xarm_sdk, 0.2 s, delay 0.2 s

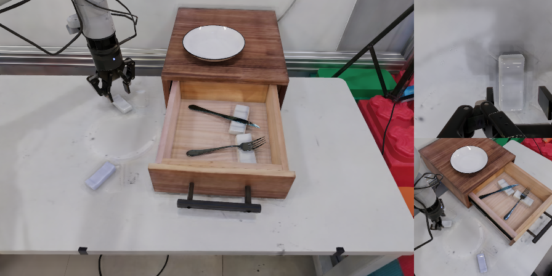R 595 288 49, 1 0 -100, 93 -37 1, 56. Camera 113 -214 622, 59 25 -77, 41 -91 1
arm.set_servo_cartesian([594.6, 288.0, 49.1, 179.5, -0.4, 68.5])
arm.set_gripper_position(539)

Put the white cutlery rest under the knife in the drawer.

arm.set_servo_cartesian([593.7, 288.9, 29.5, 179.6, -0.3, 68.4])
arm.set_gripper_position(543)
